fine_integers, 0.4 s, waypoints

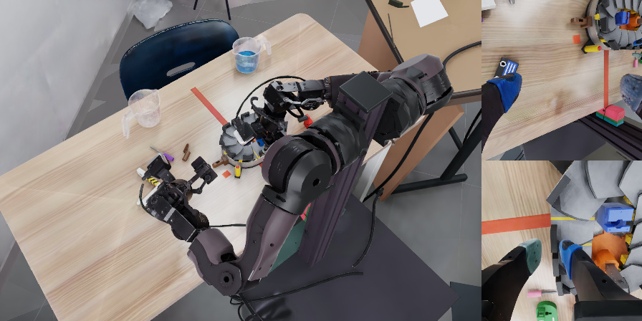R 257 6 81, 2 17 -99, 99 -10 0, 17. L 239 242 156, 41 -51 -75, -8 -84 53, 92. Camera -261 462 1105, 43 -31 -85, -59 -81 0
25671,568,8056,-22465,-20225,-1974,1690,23861,24188,15623,25091,622,5690,9245

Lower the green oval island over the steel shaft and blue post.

25814,264,11803,-22383,-20122,-2174,1683,23884,24182,15640,25091,623,5703,9280
